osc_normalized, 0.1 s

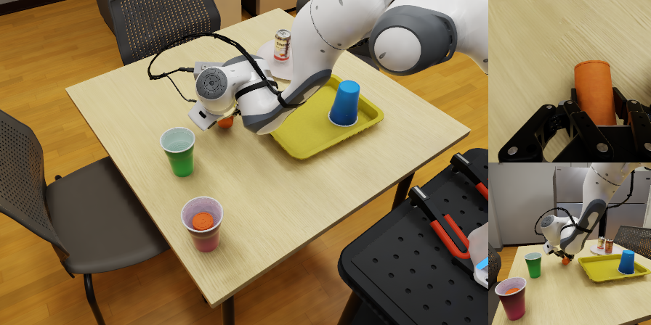R 758 164 28, 47 -41 -78, -66 -75 0, 46. Camera 2 669 836, 53 -40 -75, -61 -79 -1

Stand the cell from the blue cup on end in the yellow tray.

[0.000, 0.000, 0.000, -0.004, 0.001, 0.002, 0.86]
